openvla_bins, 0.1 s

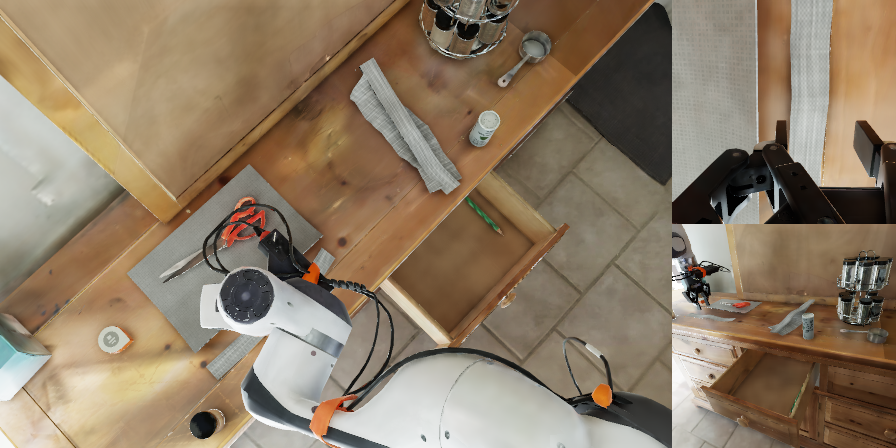R -115 162 1083, -1 22 98, 71 69 -15, 49. Camera 1160, 0 -24 -97

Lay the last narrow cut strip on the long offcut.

128 128 128 128 128 128 144
